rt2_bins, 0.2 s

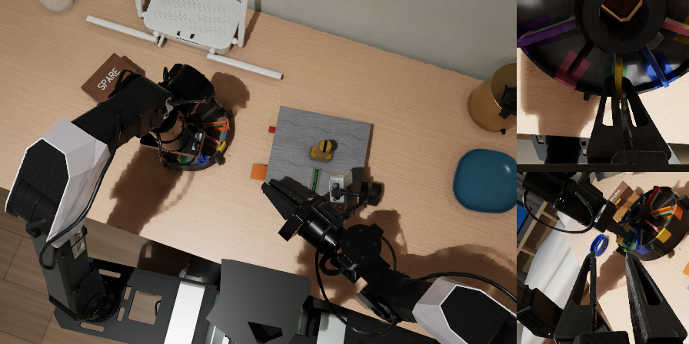R 244 29 182, 51 85 -10, 51 -39 -77, 22. L 303 219 74, 2 0 -100, 0 -100 0, 4. Camera 99 21 929, 22 5 -98, 21 -98 0

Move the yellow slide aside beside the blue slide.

0 128 128 128 128 128 128 194 127 128 123 128 128 128 255
